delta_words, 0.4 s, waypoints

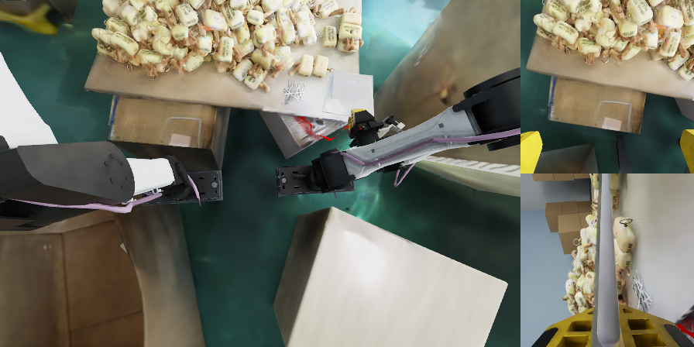R 311 634 287, -25 23 94, 5 97 -23, 7. L -260 297 328, -5 89 45, 100 1 9, 94. Camera 736, 3 99 15, 100 -3 0

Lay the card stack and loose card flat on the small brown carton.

R left 89 up 48 away 41 tipnear 1 ccw 25 close 7 L right 0 open 1
